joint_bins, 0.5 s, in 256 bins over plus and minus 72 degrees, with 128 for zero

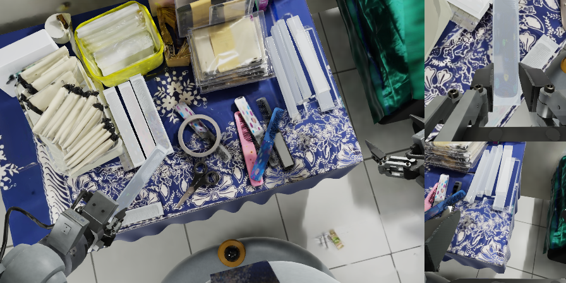R joints -121 70 71 135 26 -30 -33, 290 -333 190, 76 23 -61, 27 -96 -2, 98. L joints 39 -5 43 -128 -53 22 -5, 282 203 62, 35 -41 -84, -75 -66 1, 27. Camera 157 37 1153, 19 -5 -98, -24 -97 0

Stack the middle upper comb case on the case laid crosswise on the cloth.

128 128 128 128 128 128 128 255 125 137 126 145 159 104 178 0
